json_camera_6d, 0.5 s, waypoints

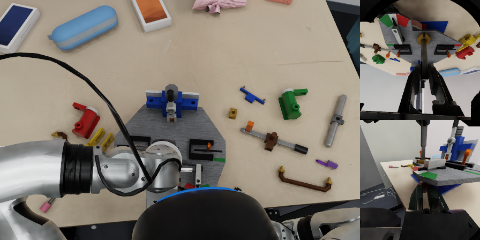R 41 157 658, -84 -48 26, 55 -75 37, 9. L -26 62 569, 2 -3 100, -100 -5 2, 15. Camera 696, 0 -46 -89
{"right": {"position": [0.041, 0.157, 0.658], "rotation": [-0.018, -0.457, -0.889, 0.548, -0.749, 0.373], "gripper": 0.009}, "left": {"position": [-0.026, 0.062, 0.569], "rotation": [-0.048, 0.998, 0.028, -0.999, -0.049, 0.020], "gripper": 0.015}}

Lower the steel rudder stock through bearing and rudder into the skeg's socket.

{"right": {"position": [0.038, 0.154, 0.658], "rotation": [-0.019, -0.455, -0.890, 0.542, -0.753, 0.373], "gripper": 0.000}, "left": {"position": [-0.026, 0.063, 0.570], "rotation": [-0.048, 0.999, 0.025, -0.999, -0.048, 0.020], "gripper": 0.000}}
